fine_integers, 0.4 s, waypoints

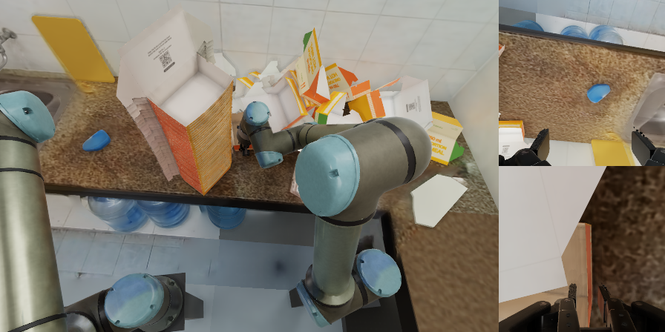R 543 -2 47, 29 11 -95, -96 1 -30, 26. L 379 530 431, 49 1 -87, 0 100 1, 88. Camera -64 64 914, 50 -9 -86, -10 -99 4
54309,-156,4708,-20224,20002,-1905,2602,37919,53025,43143,-18,26275,128,8760

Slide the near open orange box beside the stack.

54432,-199,4672,-20185,20035,-1916,686,37919,53025,43145,-18,26275,128,8760
